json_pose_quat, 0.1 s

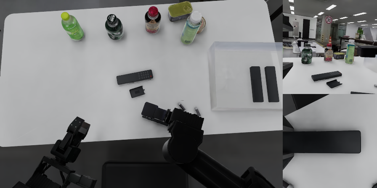R 352 -116 20, 0 0 -100, 94 -34 0, 37. L 343 202 178, 90 -42 -14, -17 -4 -98, 56. Camera 304 1 853, 20 2 -98, 1 -100 -2
{"right": {"position": [0.352, -0.116, 0.020], "rotation": [0.000, -0.818, -0.576, 0.000], "gripper": 0.037}, "left": {"position": [0.343, 0.202, 0.178], "rotation": [0.322, -0.437, 0.615, -0.573], "gripper": 0.056}}

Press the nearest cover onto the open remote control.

{"right": {"rotation": [0.000, -0.818, -0.575, 0.001], "gripper": 0.023}}
